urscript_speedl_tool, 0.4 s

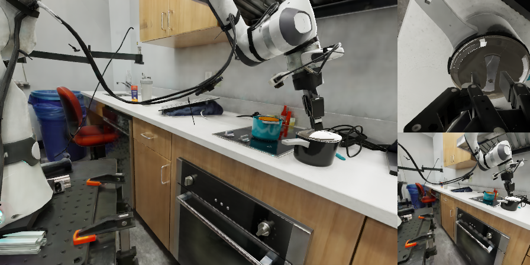R 354 115 558, 33 94 -11, 28 2 96, 32. Camera 229, 1 27 96, 100 -6 0

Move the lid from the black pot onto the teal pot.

speedl(in_tool([0.001, 0.001, 0.008, 0.00, 0.00, 0.00]), a=5)
rq_move(165)
